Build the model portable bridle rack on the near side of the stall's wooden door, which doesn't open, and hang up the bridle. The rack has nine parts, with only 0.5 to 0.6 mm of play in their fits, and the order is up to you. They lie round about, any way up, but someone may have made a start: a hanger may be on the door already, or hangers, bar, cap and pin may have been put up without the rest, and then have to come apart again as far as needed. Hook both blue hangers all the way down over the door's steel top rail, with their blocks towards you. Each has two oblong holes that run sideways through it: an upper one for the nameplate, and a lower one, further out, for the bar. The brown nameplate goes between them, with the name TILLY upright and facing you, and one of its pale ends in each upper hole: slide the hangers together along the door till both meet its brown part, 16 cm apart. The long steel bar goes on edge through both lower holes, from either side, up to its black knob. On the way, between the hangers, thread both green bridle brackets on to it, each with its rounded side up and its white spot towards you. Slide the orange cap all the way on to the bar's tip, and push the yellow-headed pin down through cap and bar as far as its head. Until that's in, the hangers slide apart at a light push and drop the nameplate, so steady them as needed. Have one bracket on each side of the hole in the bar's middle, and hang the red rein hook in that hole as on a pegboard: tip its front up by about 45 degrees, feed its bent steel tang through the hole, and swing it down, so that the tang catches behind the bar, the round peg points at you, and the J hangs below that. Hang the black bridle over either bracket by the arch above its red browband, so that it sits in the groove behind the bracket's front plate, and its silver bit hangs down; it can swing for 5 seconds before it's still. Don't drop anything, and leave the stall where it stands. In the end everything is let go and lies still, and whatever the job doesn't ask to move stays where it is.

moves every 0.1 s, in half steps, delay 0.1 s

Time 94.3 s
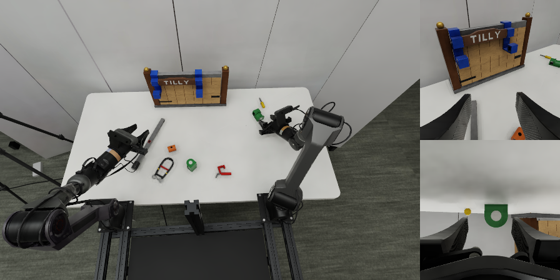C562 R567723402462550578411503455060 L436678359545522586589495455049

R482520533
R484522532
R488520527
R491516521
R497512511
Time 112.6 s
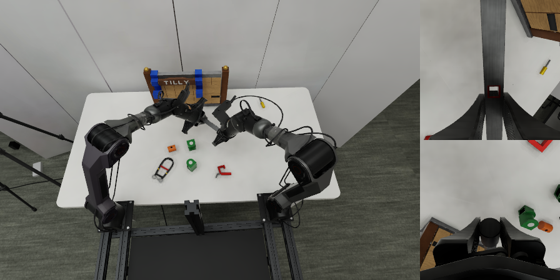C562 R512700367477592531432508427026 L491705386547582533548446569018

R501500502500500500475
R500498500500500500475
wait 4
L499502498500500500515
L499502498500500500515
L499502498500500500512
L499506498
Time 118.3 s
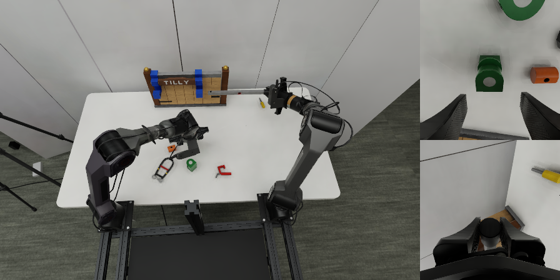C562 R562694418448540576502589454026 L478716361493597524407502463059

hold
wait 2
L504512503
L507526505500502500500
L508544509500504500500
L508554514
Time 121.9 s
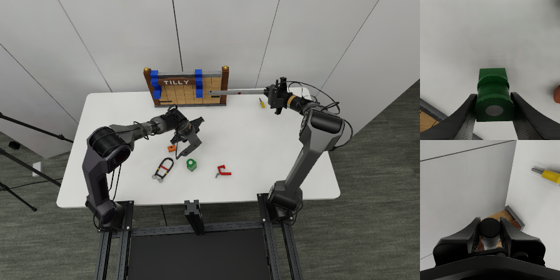C562 R562694418448540576502589454026 L482717369517595527429531437036

L514476533503438439500
L512474534504436438500
L511474535505436440500
L509472536505436440500
L506470536505436440500
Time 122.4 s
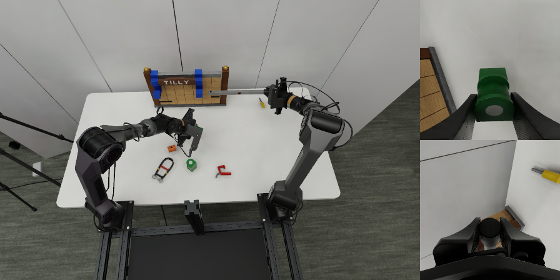C562 R562694418448540576502589454026 L486713376539582542479552417036

L504468537506434442500
L502468536507434443500
L502468533508436441500
L502468529511440441500
L501470527512438443500
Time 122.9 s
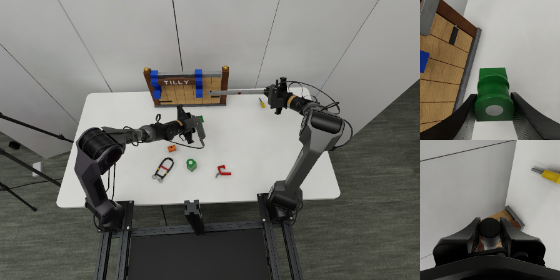C562 R562694418448540576502589454026 L486708385542566563533553422036

L497472527510436444500
L492472527510436444500
L487472526512436443500
L485470527515436441500
L486466528518436442500
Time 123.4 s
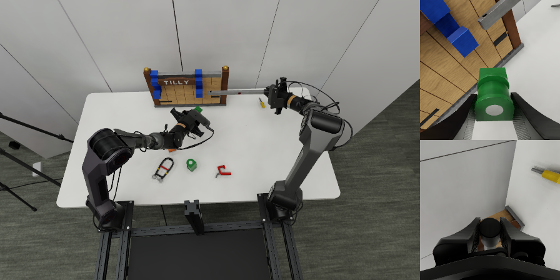C562 R562694418448540576502589454026 L484701392528544585583534455036

L484462529520436441500
L485464531520442445500
L484468532520448450500
L485480543516464463500
L488490552512476477500
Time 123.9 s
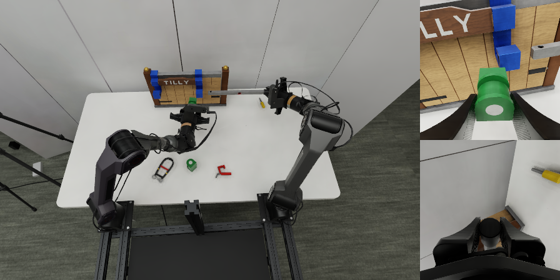C562 R562694418448540576502589454026 L480695400503527596600503496036

L493496552508488489500
L491498549504492495500
L489494538504496495500
L488490532
L500500500500500500500
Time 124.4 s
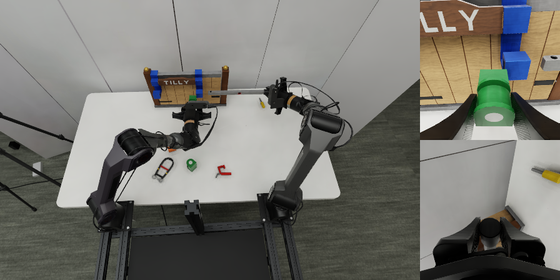C562 R562694418448540576502589454026 L480698404498526596600497503036

L500500500
L499496503
L499496503
L498492501
L497486502499498498500
L491480505
L486472508498496497500
L487470514
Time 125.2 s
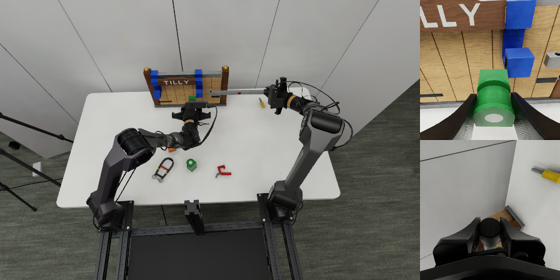C562 R562694418448540576502589454026 L479698405497528596600497504036

L491472517
L496478518
L499484519
L502488515
L501492513
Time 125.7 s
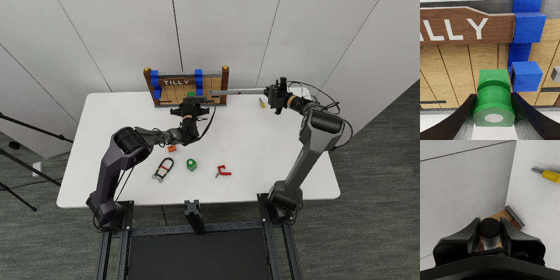C562 R562694418448540576502589454026 L477695408496529596600496505036

L502494512
L502498508
L501498506
L500498504
L502498503
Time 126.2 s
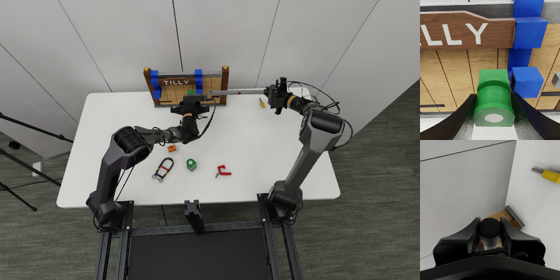C562 R562694418448540576502589454026 L478694409497528596600495505036

L501496502
L501496502
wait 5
R496500500 L501498502498498501500
R491500500
R486500499497498499490 L501500502
R486500499496498500490 L500506500
R486500499 L502506499497498499500
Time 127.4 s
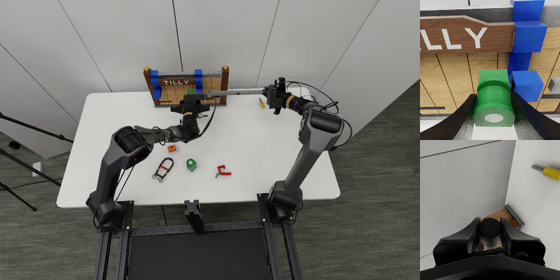C562 R560695418448541575502589454026 L478694410496528596600496506036

R486498499 L502504499
R486498499497500499490
R490498499
R497496499
hold
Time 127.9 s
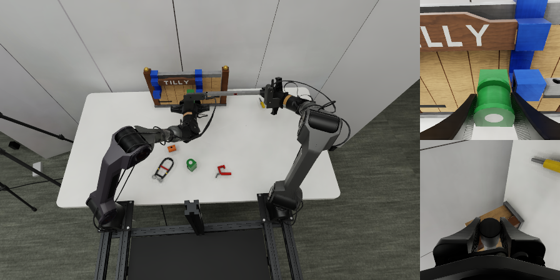C562 R557695418447542574503588452026 L477694410495529595600496507036

R502496499
hold
hold
hold
hold
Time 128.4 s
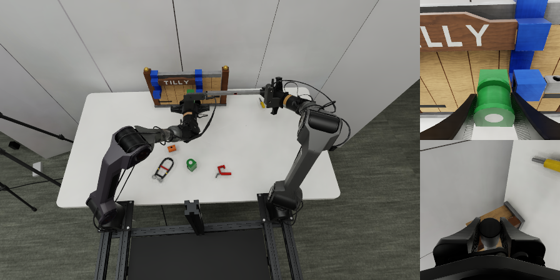C562 R557695418447542574502588452026 L477694410495529595600496507036

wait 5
R498500501
hold
R496500500 L502502499
R493500499 L502502499499502498500
R490500499
R488498500
R488498502
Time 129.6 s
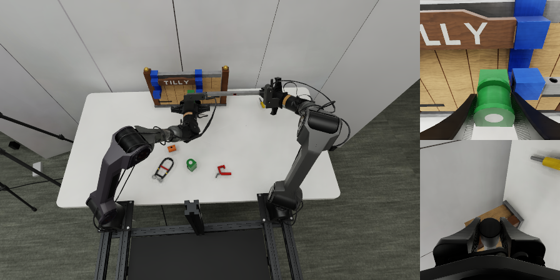C562 R556695417447543573503587451026 L478695410495530595600495506036

R486496503
R483496503
R480498502
R485500502
R485500502
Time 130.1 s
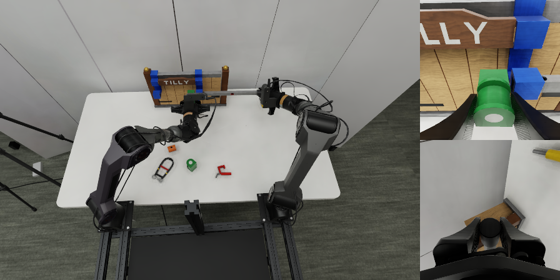C562 R553695417447543573502587451026 L478695410496530595600495506036

R485498502
R485498502
R485498502
R482498501
R485498502
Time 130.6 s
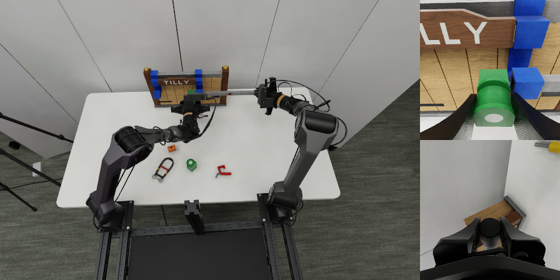C562 R550695417447543574502587451026 L478695410496530595600495506036

R483498503
R482500501
R483500503
R483500503
R482498501
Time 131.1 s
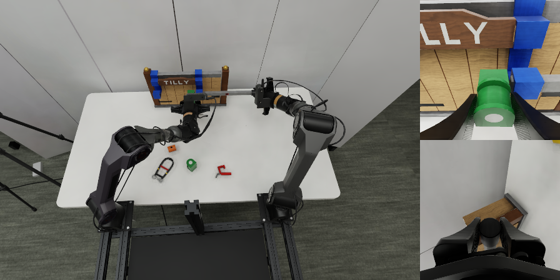C562 R547695417447543574502587451026 L478695410496530595600495506036

R485498502
R485498502
R480500502
R482500501
R479500503
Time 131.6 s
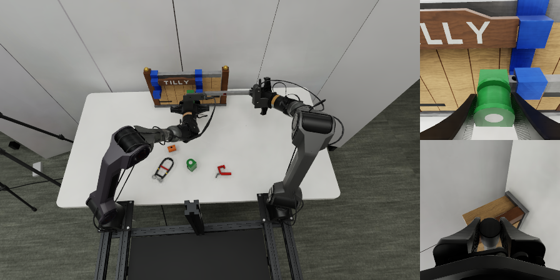C562 R545694417448543574503587452026 L477695410495530595600495506036

R475502500 L504498500
R473502501 L504498500
R500500500500500500490 L500500500
R500500500
hold
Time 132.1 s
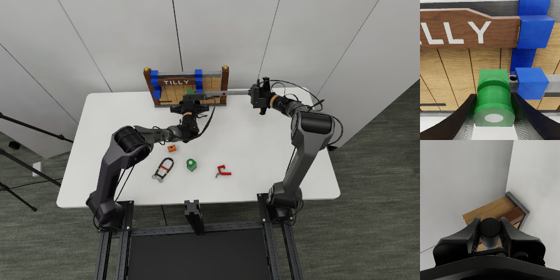C562 R544695417449543575503588452026 L477695410495530595600495507036

hold
R496502500500500500508
R494502501 L502498499
R491504500501498502500 L504498500497502502500
R487504501 L506498499
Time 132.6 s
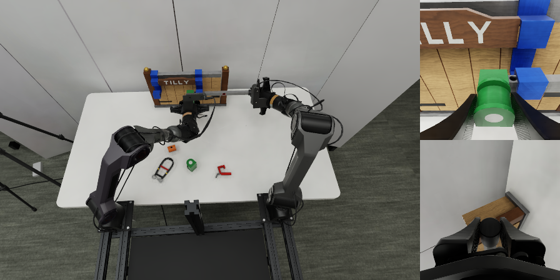C562 R544695417449543575503588452026 L477695410495530595600495507036

R481504499 L506498499497504502500
R478502501 L506498499
R477502499 L504498500
R475502500 L504498500
R479502500 L504498500
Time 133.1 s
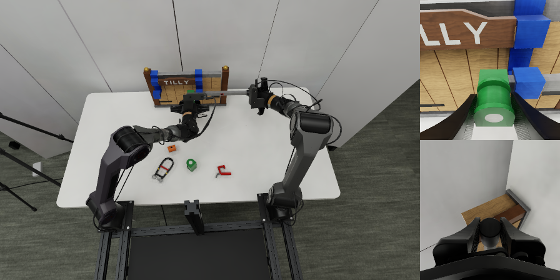C562 R542695417448543574502588452026 L478695410497531595600496505036

R482500501
R481500499
R484500500
R484500500
R482498501
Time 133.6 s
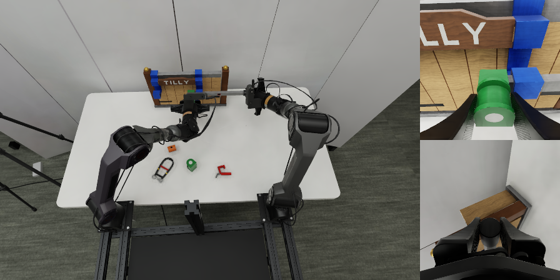C562 R538695417448542574502587451026 L478695410497532595600496505036

R487498501
R489500501
R489500501
R492500502
R494500501
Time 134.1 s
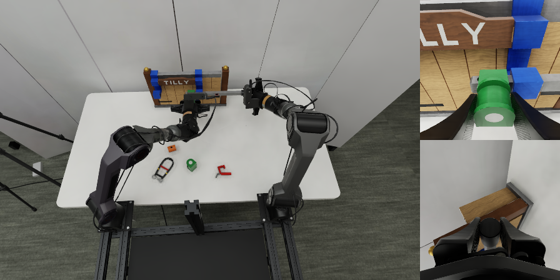C562 R536695417448542574502587451026 L478695410497532595600496505036

hold
hold
hold
R494500501 L500500500500502500514
R489500501 L500500500500502500510
R487502501
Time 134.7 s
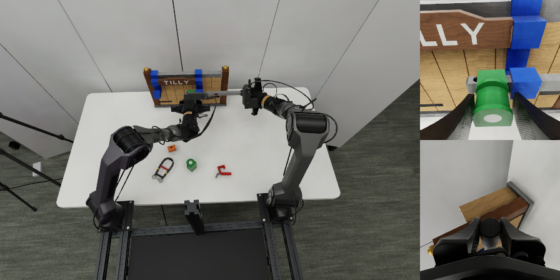C562 R535695417448542574502588452026 L478694410497532595600496504044

R485502502 L497504499
R487502501 L499506498498502501500
R484502500 L502506499500506500500
R481502499 L502506499500508500500
R481502499 L501508497498508501500
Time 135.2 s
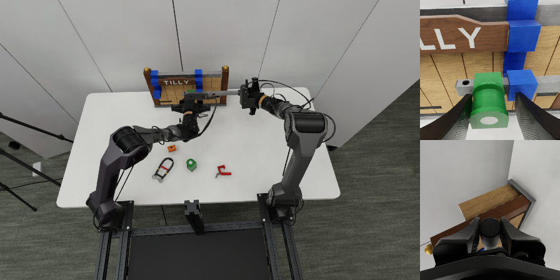C562 R532695417448542574503588452026 L479694410499531595600495502047

R481502499 L499508498498506501500
R481502499 L499510498
R484500500 L497510499498504501500
R481500499 L495510498
R479500500 L495510498
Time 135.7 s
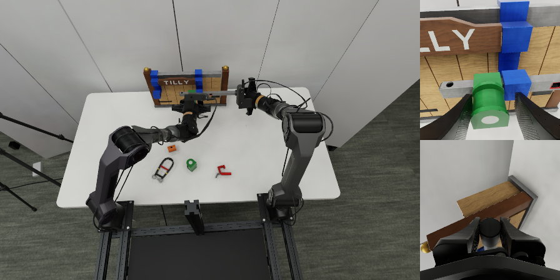C562 R529695417448542574502588452026 L480693410503530595600496498047

R479500500 L495510498
R479500500 L495512498
R479500500 L496510500
R479500500 L499508498
R477500499 L502506499
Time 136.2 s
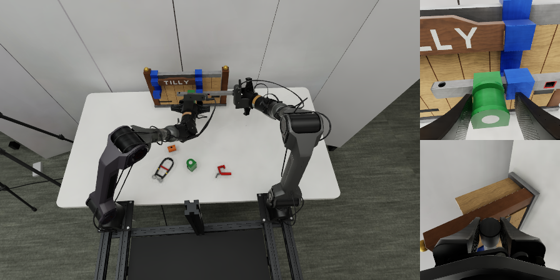C562 R527695417449543575502588452026 L480694410503530595600496498046

R477500499 L500504500
R478500501 L500502500
R478502501
R478502501
R479502503
